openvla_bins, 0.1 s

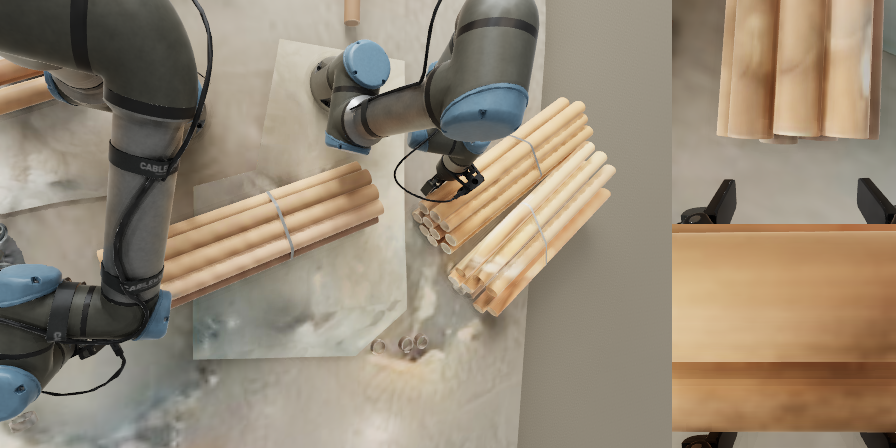R 317 -118 1232, -8 33 94, -78 56 -27, 88. L -501 165 796, -19 -18 96, 35 90 24, 88. Camera 1061, 38 9 -92

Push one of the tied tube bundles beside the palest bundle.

129 131 128 128 128 126 255 128 128 128 128 128 128 255
